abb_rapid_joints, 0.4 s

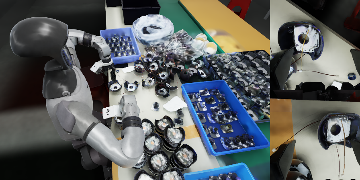R joints -67 -61 70 -33 -6 -7 72, 157 -69 77, -15 17 -97, 17 97 15, 79. L joints -12 98 -20 -13 16 -52 -55, 166 221 75, -1 -16 -99, -35 93 -14, 80. Camera 105 -407 697, 21 61 -77, 94 -33 0
T_ROB_R: MoveAbsJ [-67.2,-61.3,69.5,-33.5,-6.4,-6.8,72.4], vmax, fine, tool0;
T_ROB_R: g_MoveTo 79.0;
T_ROB_L: MoveAbsJ [-12.1,98.5,-20.2,-13.2,15.6,-52.4,-55.4], vmax, fine, tool0;
T_ROB_L: g_MoveTo 79.7;

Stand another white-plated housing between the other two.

T_ROB_R: MoveAbsJ [-69.5,-61.3,71.5,-33.2,-4.9,-6.6,71.7], vmax, fine, tool0;
T_ROB_R: g_MoveTo 81.2;
T_ROB_L: MoveAbsJ [-11.5,99.2,-19.6,-13.7,15.8,-51.8,-54.7], vmax, fine, tool0;
T_ROB_L: g_MoveTo 80.9;
